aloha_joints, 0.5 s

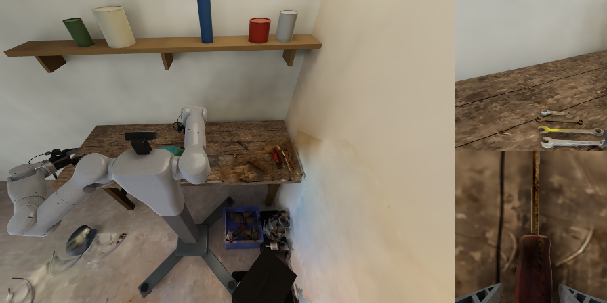R joints -168 95 109 -50 89 10 51, 523 -18 20, 0 20 -98, 100 3 0, 30. L joints 156 -46 -160 -91 -59 4 -72, 248 505 215, 84 -47 -26, -48 -88 3, 83. Camera -399 -332 942, 65 0 -76, -1 -100 -2
[2.718, -0.810, -2.796, -1.582, -1.034, 0.067, -1.260, 1.00, -2.928, 1.650, 1.911, -0.876, 1.561, 0.167, 0.889, 0.36]

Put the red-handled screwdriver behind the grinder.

[2.718, -0.810, -2.796, -1.582, -1.034, 0.067, -1.260, 1.00, -2.731, 1.619, 1.927, -0.980, 1.575, 0.189, 0.986, 0.55]
